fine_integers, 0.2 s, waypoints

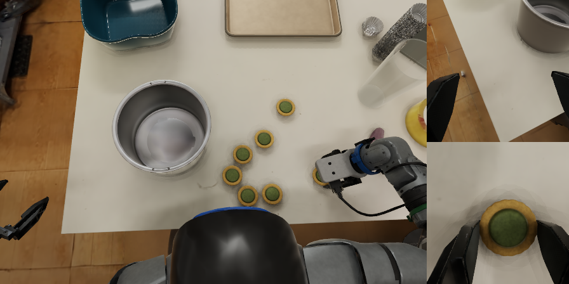R 163 -253 16, -7 38 -92, 99 16 -1, 49. L 161 350 192, 73 -37 -58, -44 -90 2, 82. Camera 79 24 665, 29 -3 -96, -10 -100 0
16325,-25258,1632,-18268,-21458,-3568,4895,16084,35031,19244,25427,-5832,13062,8180

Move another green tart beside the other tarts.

16278,-25203,2268,-18280,-21493,-3502,4352,16087,35025,19251,25428,-5840,13062,8180
